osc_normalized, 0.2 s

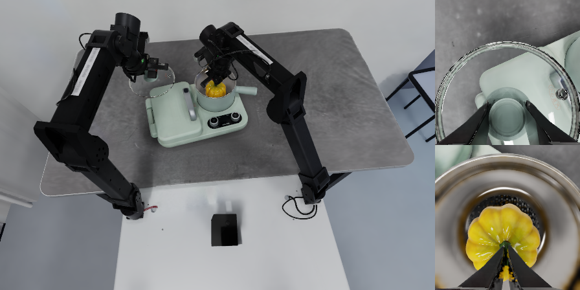R 421 -12 140, 21 14 -97, 66 -75 3, 2. L 392 211 242, 49 -11 -86, -22 -97 0, 30. Camera -195 21 816, 46 -2 -89, -8 -100 -2

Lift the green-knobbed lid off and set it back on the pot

[0.001, 0.001, -0.034, -0.011, 0.006, 0.003, 1.00, 0.000, 0.000, 0.000, 0.000, 0.000, 0.000, 1.00]
